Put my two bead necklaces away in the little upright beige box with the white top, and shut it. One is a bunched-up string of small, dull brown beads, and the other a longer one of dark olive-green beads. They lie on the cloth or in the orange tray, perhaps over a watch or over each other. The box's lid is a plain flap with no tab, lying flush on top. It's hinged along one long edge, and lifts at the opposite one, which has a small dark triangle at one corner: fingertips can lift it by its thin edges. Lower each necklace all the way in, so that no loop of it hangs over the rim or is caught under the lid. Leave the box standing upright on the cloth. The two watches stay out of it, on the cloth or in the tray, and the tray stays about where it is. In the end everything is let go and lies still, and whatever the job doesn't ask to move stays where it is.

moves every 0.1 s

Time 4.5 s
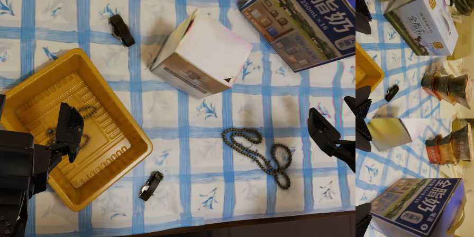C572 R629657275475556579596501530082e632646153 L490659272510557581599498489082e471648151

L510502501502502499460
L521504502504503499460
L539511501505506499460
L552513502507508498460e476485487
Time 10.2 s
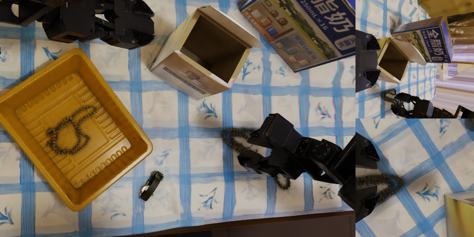C572 R606700248483598511554500584029e666622193 L533644298589545503503500400000e442616217

R500510500498497496500 L489502500499506503500
R501504499 L498500501
hold
hold
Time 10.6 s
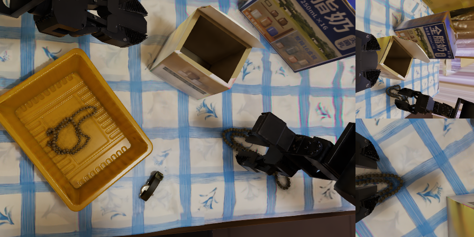C572 R606702249485598509553500585029e666620196 L531644298588547500500500400000e443615219

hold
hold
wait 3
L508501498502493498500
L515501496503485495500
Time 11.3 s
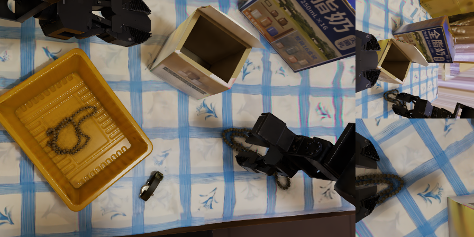C572 R606702248485598509553500585029e666620196 L534644299589545508507502400000e441617216

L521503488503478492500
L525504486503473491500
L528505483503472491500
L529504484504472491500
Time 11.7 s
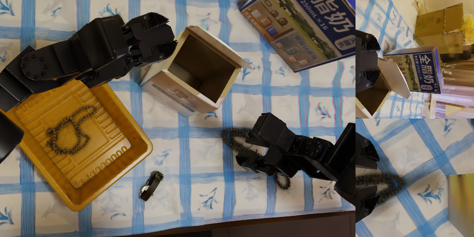C572 R606702248485598509553500585029e666620196 L544644297583533546547506412000e440626201

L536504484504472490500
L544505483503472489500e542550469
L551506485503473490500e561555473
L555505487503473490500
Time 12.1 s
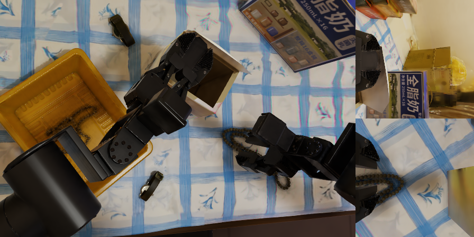C572 R606702248485598509553500585029e666620196 L559645294558518579580504440000e455643191

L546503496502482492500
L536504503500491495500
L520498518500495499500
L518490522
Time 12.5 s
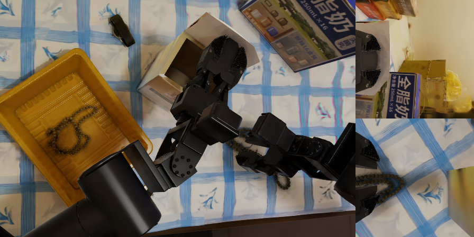C572 R606702248485598509553500585029e666620196 L573646297549515586587500451000e474651192

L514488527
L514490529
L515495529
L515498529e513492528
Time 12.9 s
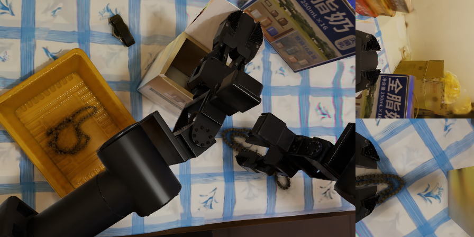C572 R606702248485598509553500585029e666620196 L579643308549514586587500451000e482649201

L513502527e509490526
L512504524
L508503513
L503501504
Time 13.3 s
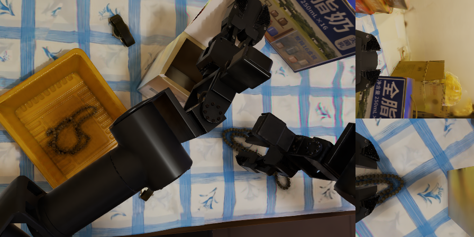C572 R606702248485598509553500585029e666620196 L583644315548514586587500451000e485647208

hold
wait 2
L496489496500501500500
L492477493500503500500
L473478483499511501500
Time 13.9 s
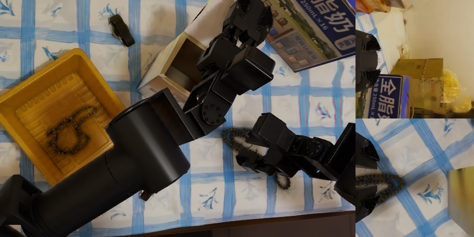C572 R606702248485598509553500585029e666620197 L581639312553515583584499446000e480645208

L458488474497518503500e432483498
Re503492506 L440497470496522505500e416473491
Re504490507 L438496467496525505500
R502499503 L436500475497526508500
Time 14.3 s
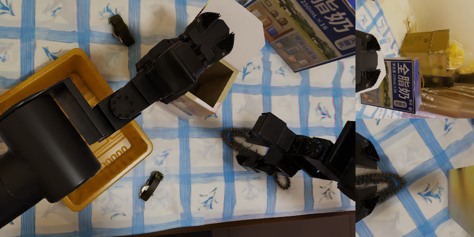C572 R607702249485598510553500585029e667618198 L561637298578524558560499420000e451635205

L440504480497527510500
R498510498500501500500 L440508488498527511500
R499520499500503500500e500499502 L440510491498528511500
R499523497499503500500e500498503 L442513493498527511500
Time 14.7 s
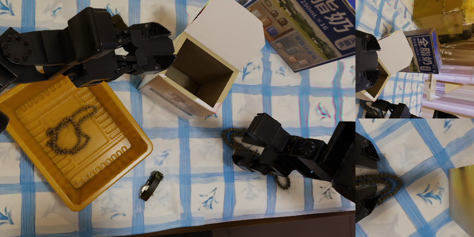C572 R606706248485598510554500584029e667619198 L539641289591537520521501402000e436619205

R502518499 L445512493498526511500
R502513500 L460509496499519508500
R502511499 L473505500499512505500
R501506499 L488502499499506502500
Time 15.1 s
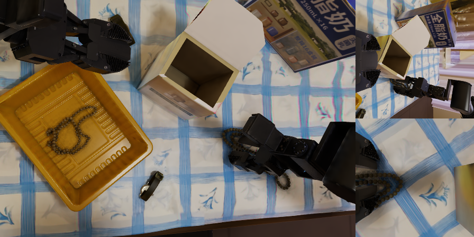C572 R606711248486598510555500584029e667619198 L524645287589546496495500400000e435614210

L497500502
L500500500
hold
hold
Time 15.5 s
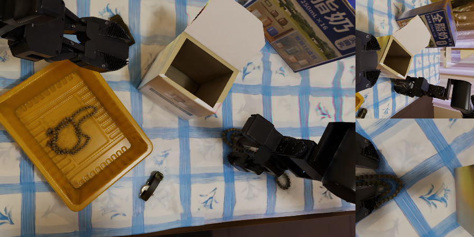C572 R606712248485598510555500584029e667619198 L524644287588546495495500400000e435614211

hold
hold
hold
hold
